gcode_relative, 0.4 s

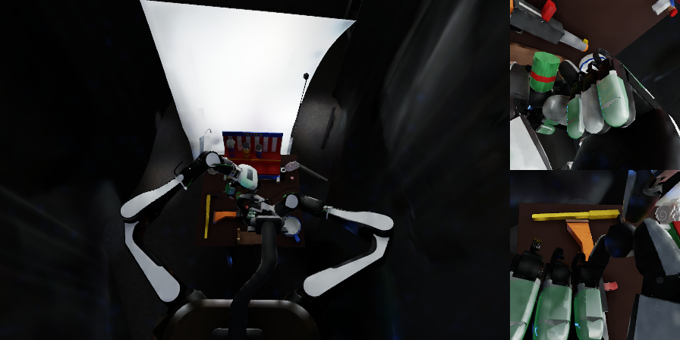R 365 31 152, 83 51 -22, 43 -35 83, 26, tips 46 97 68, 47 46 72, 21 76 6, 35 74 -11, 48 72 -25. L 396 38 143, -55 12 -83, 18 -95 -26, 36, tips 31 -101 74, 31 -39 76, 20 -73 13, 36 -71 1, 49 -73 -16. Camera -101 -20 1123, 54 0 -84, 0 -100 1

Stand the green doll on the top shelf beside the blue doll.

T1 G91 G1 X5.8 Y-3.7 Z1.2 A1.0 B1.9 C-1.9 S0.0
T2 G91 G1 X3.7 Y-9.0 Z41.4 A0.1 B0.2 C-0.1 S42.4
T2 M100 (thumb) -0.1 -0.9 0.2
